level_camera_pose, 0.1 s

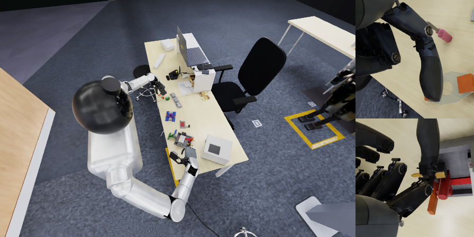R 34 1010 334, -34 94 2, 6 0 100, 38, tips 22 90 51, 6 152 132, -22 87 78, -43 102 82, -63 120 75. L -176 977 946, -35 90 -27, -73 -45 -52, 31, tips 20 -59 62, 15 -137 137, -18 -101 59, -38 -117 63, -56 -130 67. Camera 1081, 0 83 56, 100 0 0
R509753334466594502506500600038t500500500i500500500m500500500r500500500l500500500 L456744486465590473427455448031t500500500i500500500m500500500r500500500l500500500

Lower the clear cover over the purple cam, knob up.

R509752334466594502506500600040 L455744488464589472428455447038
